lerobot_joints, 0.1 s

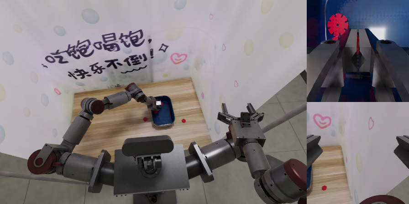R joints 132 84 -32 -83 145 112 61, 144 -366 569, 88 -24 -42, -19 -97 17, 82. L joints -12 104 47 -42 40 -40 -146, 437 -93 26, 25 -35 -90, -97 -4 -25, 2. Camera -141 -13 1171, 48 -3 -88, -9 -100 -1
{"right_j1.pos": 131.6, "right_j2.pos": 84.1, "right_j3.pos": -31.6, "right_j4.pos": -83.2, "right_j5.pos": 144.9, "right_j6.pos": 112.4, "right_j7.pos": 60.7, "right_grip.pos": 100, "left_j1.pos": -11.9, "left_j2.pos": 103.6, "left_j3.pos": 47.2, "left_j4.pos": -41.7, "left_j5.pos": 40.1, "left_j6.pos": -40.4, "left_j7.pos": -146.3, "left_grip.pos": 2}

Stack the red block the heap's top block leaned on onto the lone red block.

{"right_j1.pos": 131.6, "right_j2.pos": 84.1, "right_j3.pos": -31.6, "right_j4.pos": -83.2, "right_j5.pos": 144.9, "right_j6.pos": 112.4, "right_j7.pos": 60.7, "right_grip.pos": 100, "left_j1.pos": -11.8, "left_j2.pos": 103.7, "left_j3.pos": 47.1, "left_j4.pos": -41.9, "left_j5.pos": 40.2, "left_j6.pos": -40.0, "left_j7.pos": -146.4, "left_grip.pos": 3}
